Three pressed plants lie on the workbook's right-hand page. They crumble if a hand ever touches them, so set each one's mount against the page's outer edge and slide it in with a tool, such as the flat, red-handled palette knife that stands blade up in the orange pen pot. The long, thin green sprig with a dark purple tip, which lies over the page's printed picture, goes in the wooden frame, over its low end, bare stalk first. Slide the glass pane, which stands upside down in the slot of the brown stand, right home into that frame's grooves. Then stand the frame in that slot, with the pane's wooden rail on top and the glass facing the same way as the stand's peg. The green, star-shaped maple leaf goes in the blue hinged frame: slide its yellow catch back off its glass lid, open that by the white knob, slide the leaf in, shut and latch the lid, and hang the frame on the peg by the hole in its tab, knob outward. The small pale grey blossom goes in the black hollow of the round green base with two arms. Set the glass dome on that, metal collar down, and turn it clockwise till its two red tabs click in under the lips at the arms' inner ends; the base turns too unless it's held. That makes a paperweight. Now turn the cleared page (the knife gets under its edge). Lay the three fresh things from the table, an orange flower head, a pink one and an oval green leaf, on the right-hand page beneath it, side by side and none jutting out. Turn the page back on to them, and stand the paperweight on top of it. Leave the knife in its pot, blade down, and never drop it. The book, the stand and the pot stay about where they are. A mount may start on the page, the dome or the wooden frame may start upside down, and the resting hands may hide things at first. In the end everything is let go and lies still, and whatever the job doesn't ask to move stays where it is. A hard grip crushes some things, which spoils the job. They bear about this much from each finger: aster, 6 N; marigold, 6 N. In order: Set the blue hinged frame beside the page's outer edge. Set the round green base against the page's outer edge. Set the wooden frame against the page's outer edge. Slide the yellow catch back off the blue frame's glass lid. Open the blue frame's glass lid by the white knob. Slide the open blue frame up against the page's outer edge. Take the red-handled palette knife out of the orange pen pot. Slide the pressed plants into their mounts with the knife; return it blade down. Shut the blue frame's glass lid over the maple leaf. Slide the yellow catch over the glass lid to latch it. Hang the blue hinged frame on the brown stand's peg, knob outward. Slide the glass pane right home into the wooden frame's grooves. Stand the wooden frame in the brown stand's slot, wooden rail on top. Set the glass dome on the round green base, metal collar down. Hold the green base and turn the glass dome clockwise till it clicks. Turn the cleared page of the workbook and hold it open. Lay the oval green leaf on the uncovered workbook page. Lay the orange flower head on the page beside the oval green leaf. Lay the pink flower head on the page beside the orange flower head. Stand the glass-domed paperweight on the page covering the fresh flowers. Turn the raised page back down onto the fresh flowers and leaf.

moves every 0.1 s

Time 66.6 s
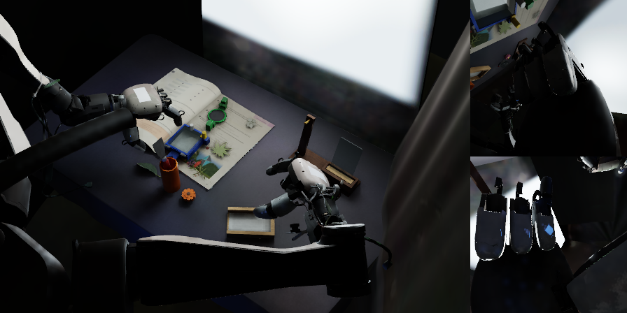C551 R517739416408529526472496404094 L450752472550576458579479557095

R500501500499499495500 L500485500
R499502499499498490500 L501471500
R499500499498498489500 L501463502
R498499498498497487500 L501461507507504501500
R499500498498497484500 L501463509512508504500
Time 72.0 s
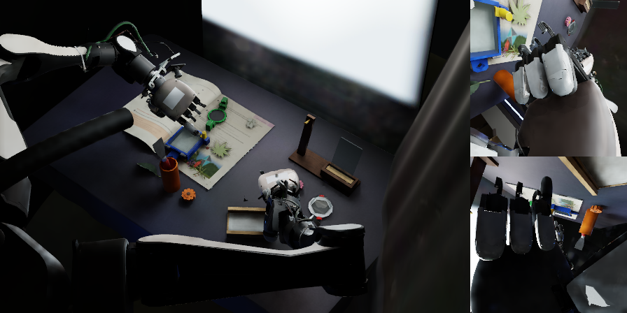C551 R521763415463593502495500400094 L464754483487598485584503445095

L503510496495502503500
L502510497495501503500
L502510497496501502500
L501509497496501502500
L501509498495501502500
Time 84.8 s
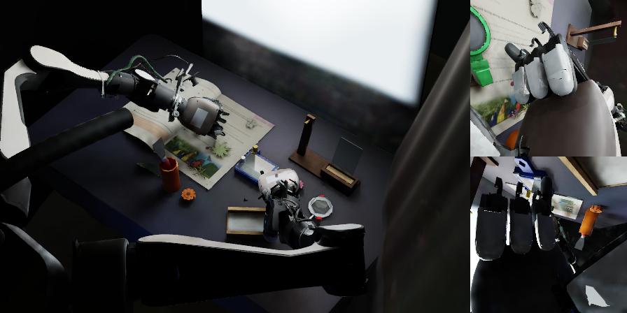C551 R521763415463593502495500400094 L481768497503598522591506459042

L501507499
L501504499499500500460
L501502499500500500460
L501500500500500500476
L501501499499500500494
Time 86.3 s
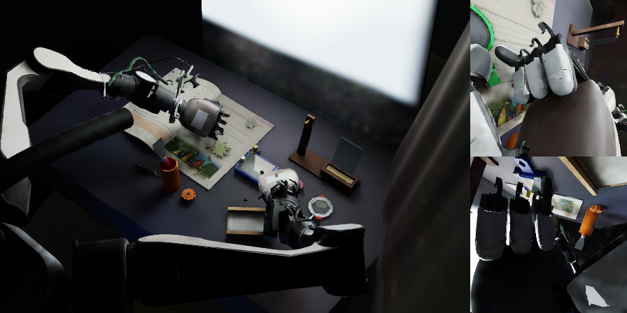C551 R521763415463593502495500400094 L481770496503598521591506459010

L492498500501499500523
L490500496501498500517
L490501493500498501511
L491502492499498501507
L493502495500499501505
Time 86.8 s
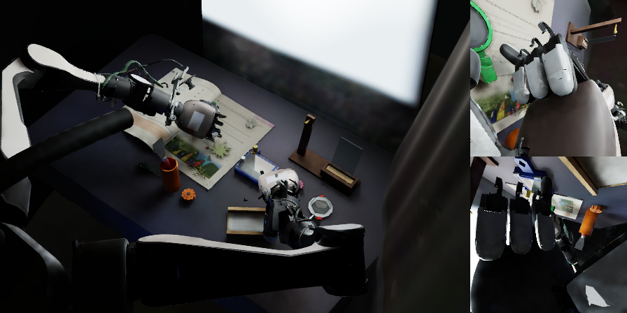C551 R521763415463593502495500400094 L479769494504598522592505461026

L493502495500499501505
L493502495
L494502493500499500500
L495501494500498500500
L495502494
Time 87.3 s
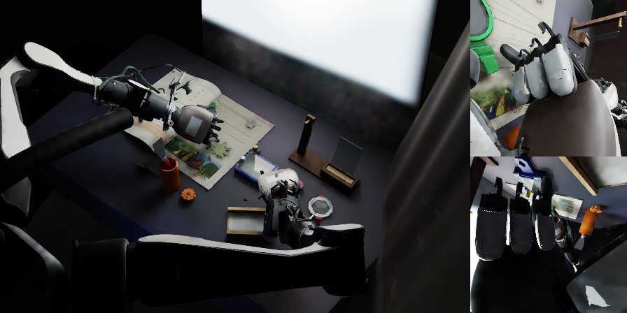C551 R521763415463593502495500400094 L477770491503598522592505462027

L496501497
L497500500
L498499502
L498499502
L498499502
L499499502
L499499502
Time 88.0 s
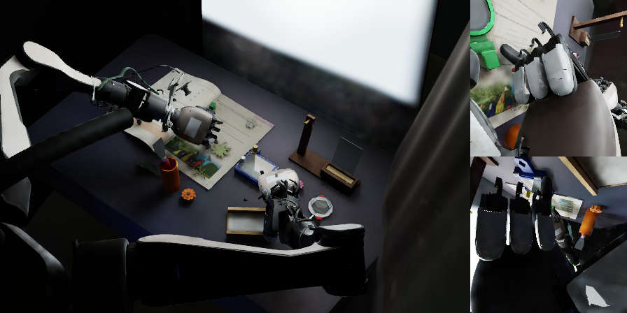C551 R521763415463593502495500400094 L476770490503598521592505462027

hold
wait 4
L498500498
L495501496500499500500
L495501497
L497501498499499500470
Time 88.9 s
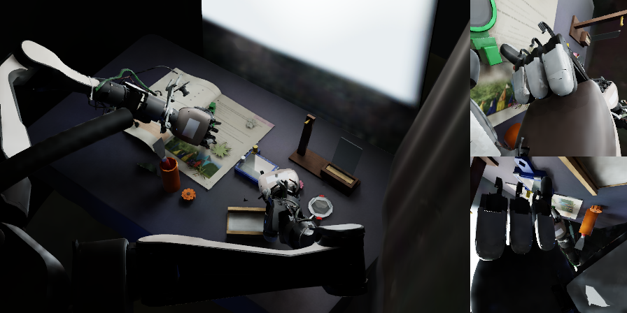C551 R521763415463593502495500400094 L475770490503598521593505463023

L499500500500500500470
L499500500500500500484
L499500499500500500491
L499500499500500500491
L500500499500500500491
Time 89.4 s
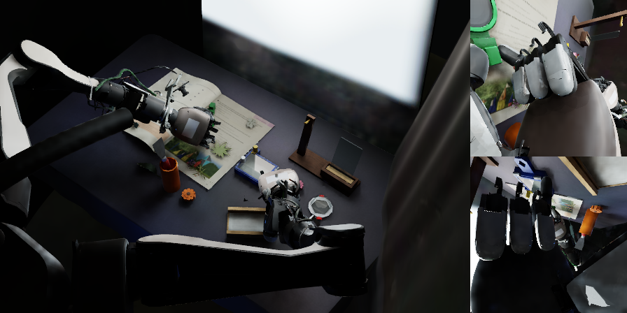C551 R521763415463593502495500400094 L475770489503598521593505463013

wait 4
L501484500
L501467500
L515468499
L528478497502502499491
L529489494
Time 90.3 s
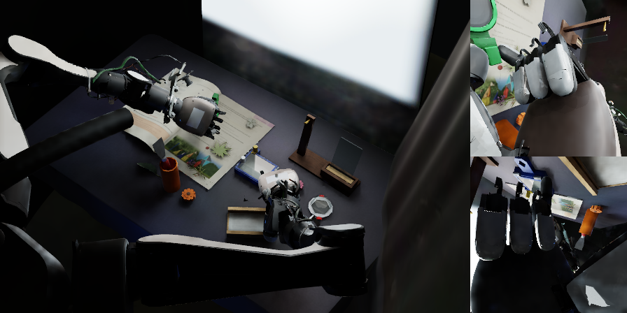C551 R521763415463593502495500400094 L478761490501598521593506465013

L533496489501503500491
L537499488500503499491
L538499489501503499491
L539500489501503499491
L540499489501503499491
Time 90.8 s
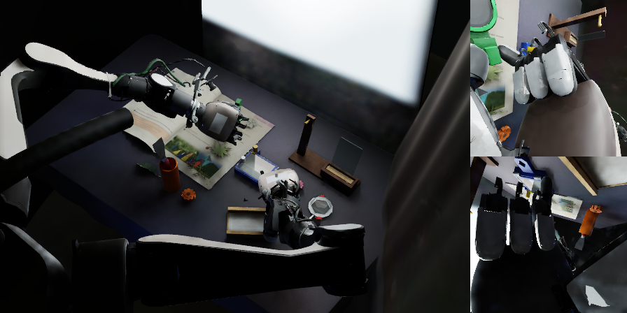C551 R521763415463593502495500400094 L493760484502598520592506461013

L539500488500503500491
L540499488500503500491
L541499488501503499491
L539499489502503499491
L537506488501503499491
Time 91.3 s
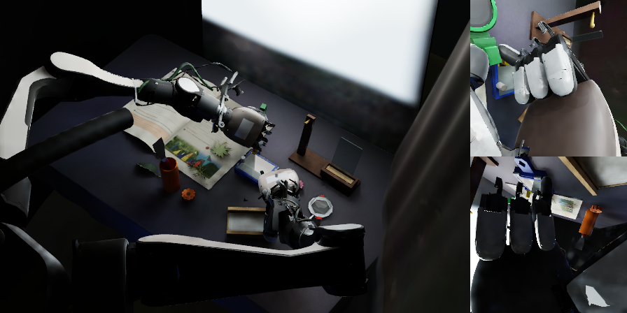C551 R521763415463593502495500400094 L510761479503598520590506457013

L535510489500503499491
L531512489
L524509491500502500491
L516510493
L510512496
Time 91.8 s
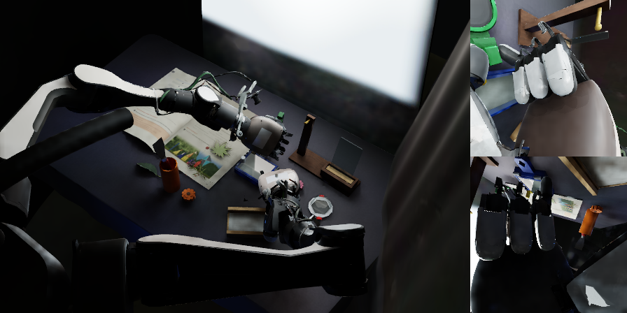C551 R521763415463593502495500400094 L523766476504598521589506454013

L506512498
L504511499
L503507499
L501506500
L500506500
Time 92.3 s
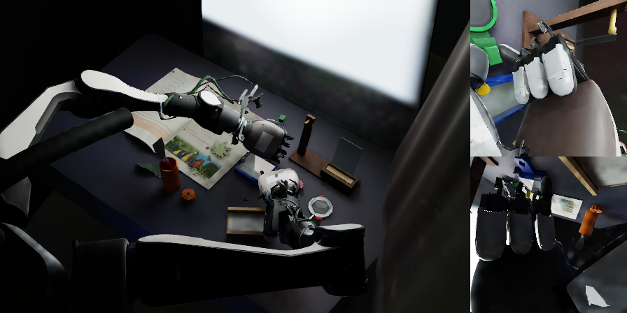C551 R521763415463593502495500400094 L523769477504598522589506455013

L500507499
L500508499
L500506500
L500504500
L499503499
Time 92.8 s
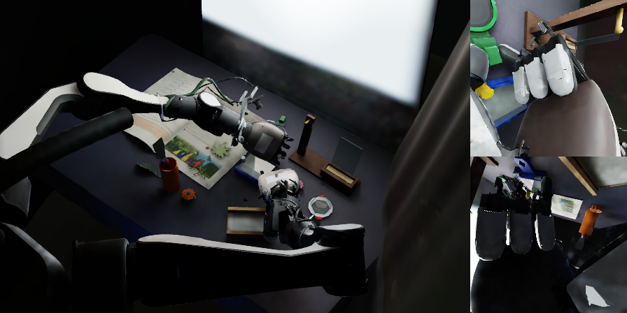C551 R521763415463593502495500400094 L523771477505597522589506454013

L499503498
L499503498
L499503498
L499503498
L499503498
L499502499
L500502498
L500502498
L500502499
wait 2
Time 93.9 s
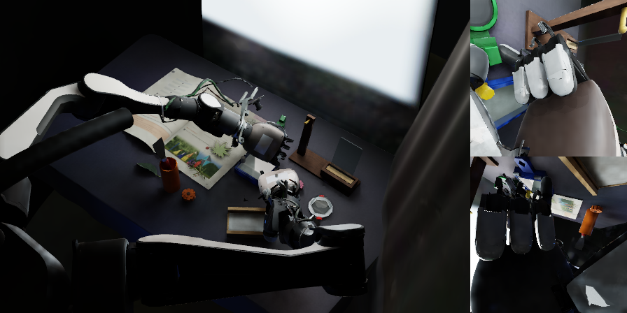C551 R521763415463593502495500400094 L523772477505597522589506454013

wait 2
L501497499500502500491
L502494498
L503497499500502499491
L504500501
L504500499
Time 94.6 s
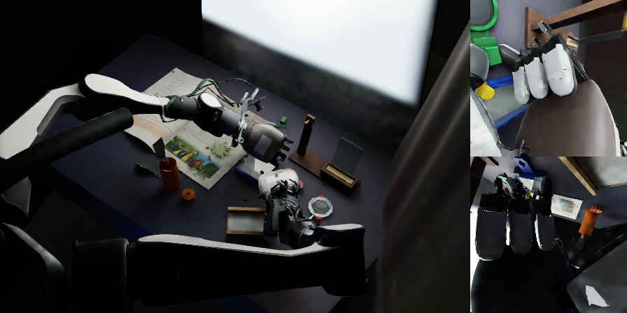C551 R521763415463593502495500400094 L523772476505598521588506453013

L503498500
L502497500
L502497500
L502497501
L502497501
L502498501
L502498501
L501498500
L502498499
L501498500
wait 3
L499500502
L499501502
L499501501500501500523
L499500500500501500523
L500500500500500500515
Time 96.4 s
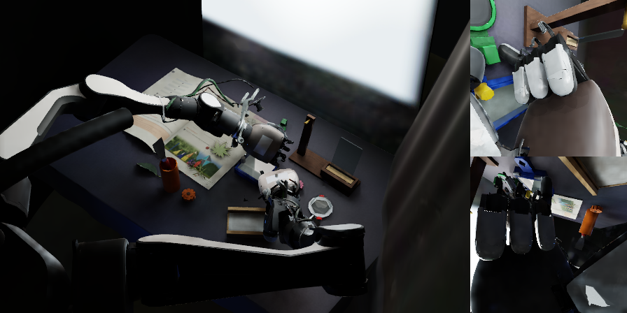C551 R521763415463593502495500400094 L524772476505598521587505452020

L500500501500500500510
L500500501500500501507
L500500500500500501505
hold
hold
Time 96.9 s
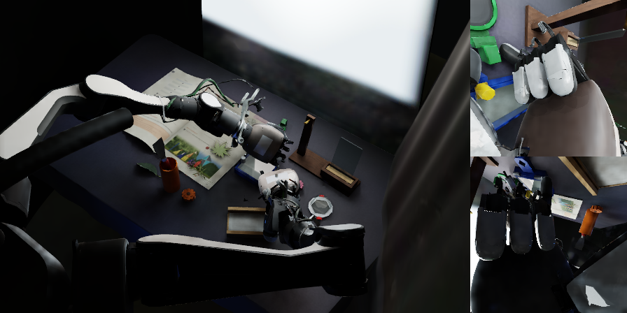C551 R521763415463593502495500400094 L523773476505598521587506452025

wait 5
R489504503 L500485500
R479507506 L500470500
R478506506 L501472501
R482504503500498503500 L494470506501500497500
R493502501 L487468507
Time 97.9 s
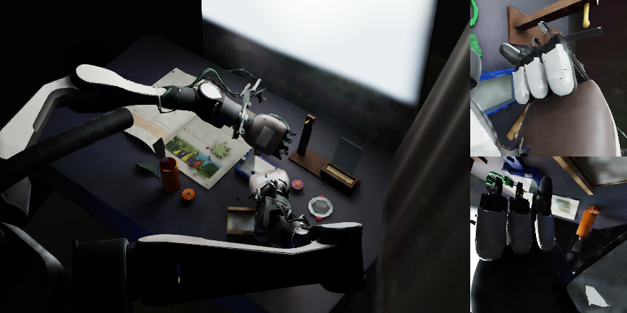C551 R516765417463593502495500400094 L523762474506598519587505451025

R499500500 L485471508501500499500
L480472510502501497513
L474473511502501497513
L468474511501501497511
L477482510500500498508
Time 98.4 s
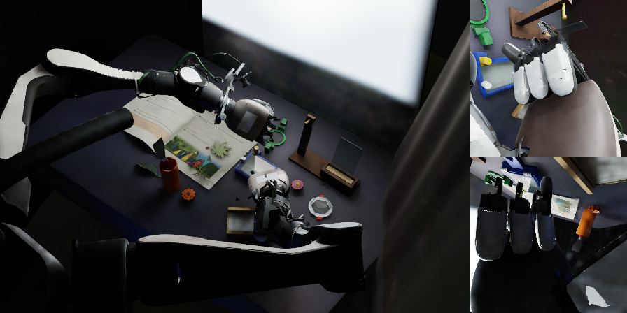C551 R516765417463593502495500400094 L515751477509597521586503449032

L477481510500500498516
L474477510501500497515
L470474508500502496512
L478482508500500497508
L477482510500499498517
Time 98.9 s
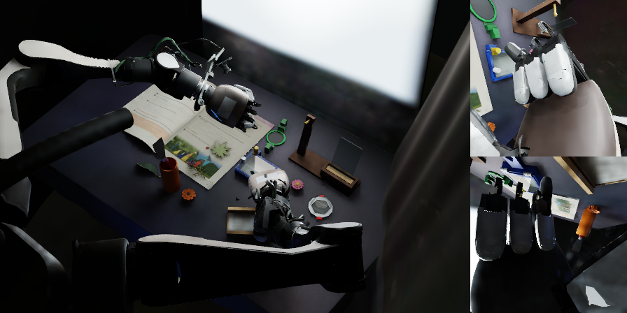C551 R516765417463593502495500400094 L503741481514597521585499448045

L473478510501500497516
L470473508501502496512
L478482507500500498508
L477482510500500498516
L473478510501500497515
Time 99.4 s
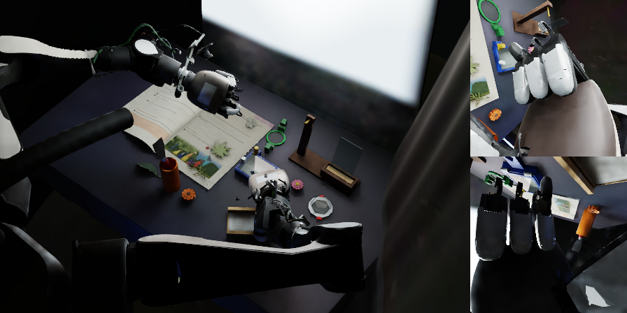C551 R516765417463593502495500400094 L493732483519596521584496446059

L471474507500501496512
L478482508500500498508
L477482509501500498517
L473478509501501497516
L472476506500502496512
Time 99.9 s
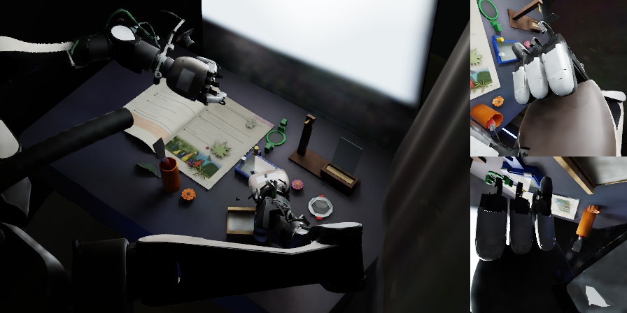C551 R516765417463593502495500400094 L482722485524595520582492443073

L478482508501500498508
L481486508501499499516
L483486506501500498515
L485487503500501498512
L487490503500501498508
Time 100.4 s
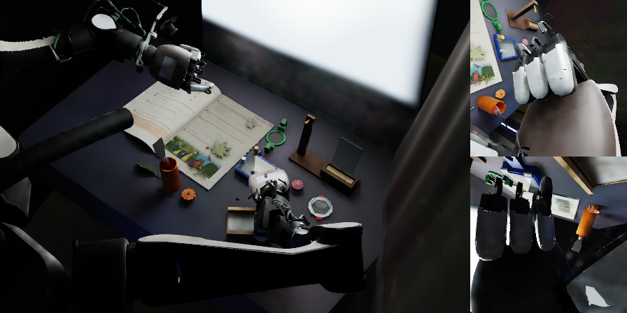C551 R516765417463593502495500400094 L474716488527594521581490443085

L489491504500500499506
L491493503500500499505
L493493503
L492494503
L493494503
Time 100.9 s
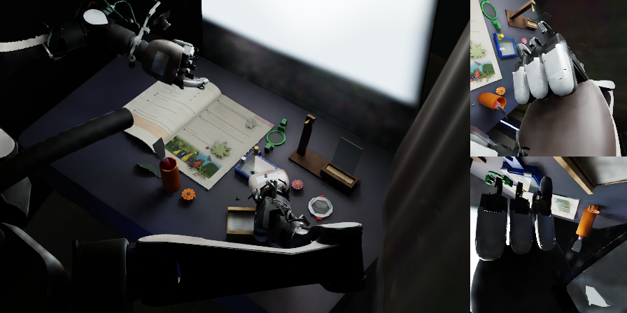C551 R516765417463593502495500400094 L471713488528594521581489442087

L493494503
L495496502
L497498502
L498499501
hold
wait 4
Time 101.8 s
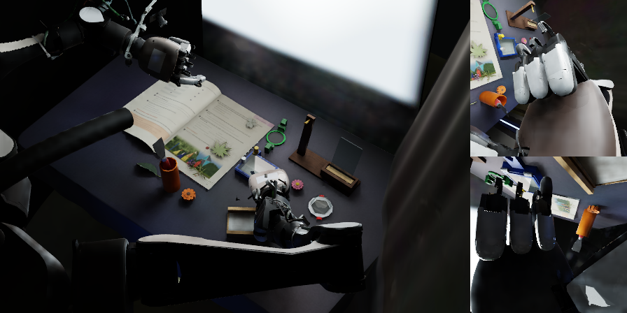C551 R516765417463593502495500400094 L470711489528594521581489442087

hold
R500507499
R499512499
R499514499
R497511500
R498509501
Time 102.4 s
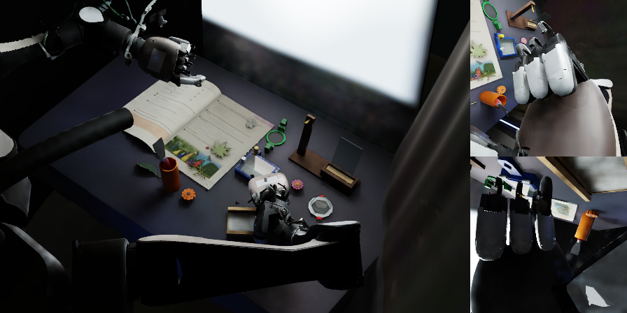C551 R516769416463593502495500400094 L469711489528594521581489442087

R498509501
R499509500
R498509500
R498509500
R498506500500500500460
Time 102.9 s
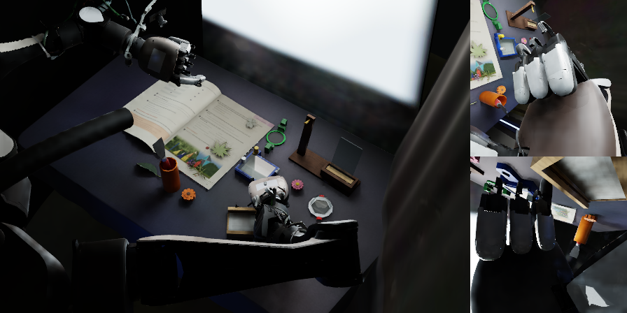C551 R516772416463593502495500400089 L469711489528594521581489442087

R498503500500500500460
R498501501500500501460
R499501501500500501460
R500501501500500500460
R500501500500500500460
